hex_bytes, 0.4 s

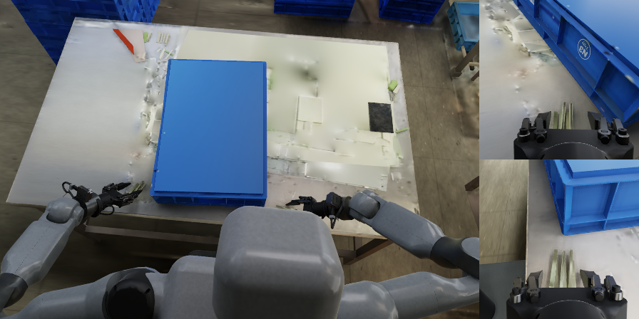R 187 1270 370, -70 71 13, 18 0 98, 58. L -370 1238 451, 48 66 57, 84 -16 -52, 58. Camera 1282, 1 91 42, 100 -1 0

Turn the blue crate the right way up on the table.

8E47FA6BC7228A9965595A2F78483B6D097E4C45A9
